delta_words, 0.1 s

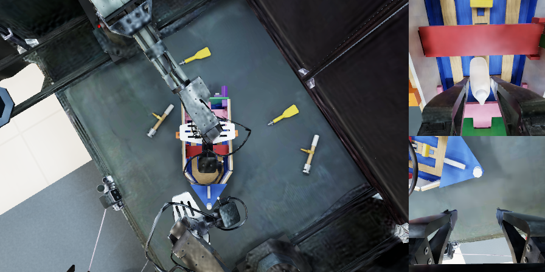R -35 698 -149, 0 100 1, 34 1 -94, 56. L 9 793 81, 1 100 -4, -100 1 -3, 24. Camera 863, 0 100 9, 100 0 0

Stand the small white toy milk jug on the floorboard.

R right 0 open 1 L left 3 down 13 away 6 tipaway 1 tipleft 1 close 24
